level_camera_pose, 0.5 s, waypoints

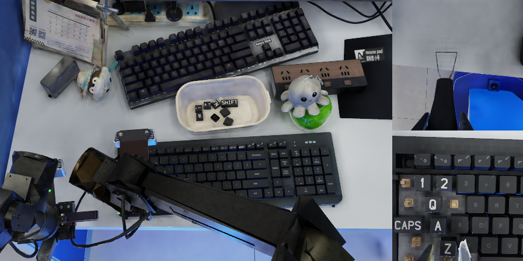R -121 828 284, -1 92 39, 100 -1 6, 21. L -266 793 201, -2 98 18, 100 1 8, 24. Camera 878, -3 90 43, 100 3 0
R470707321499592539600499506021 L434698300498598518600501508024

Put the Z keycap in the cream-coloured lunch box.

R470710322500592540600498505021 L434698300498598518600501508000
